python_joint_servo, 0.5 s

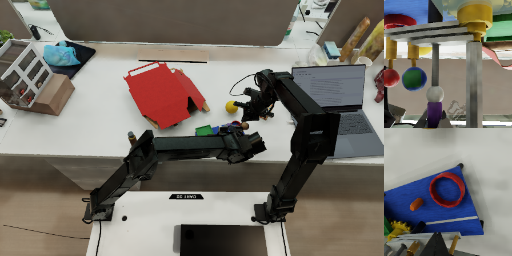R joints 5 101 81 -64 -19 11, 339 -217 103, 3 33 -94, -10 -94 -33, 0. L joints -74 130 110 -42 -59 122, 284 -145 141, 88 0 -48, 0 100 -1, 12. Camera -177 4 869, 53 -1 -85, 0 -100 2
right.servo_j([0.086, 1.771, 1.411, -1.117, -0.337, 0.200])
right.gripper.move(0.000)
left.servo_j([-1.284, 2.275, 1.916, -0.735, -1.024, 2.122])
left.gripper.move(0.012)

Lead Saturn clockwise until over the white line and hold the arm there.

left.servo_j([-1.285, 2.295, 1.895, -0.713, -1.014, 2.118])
left.gripper.move(0.000)
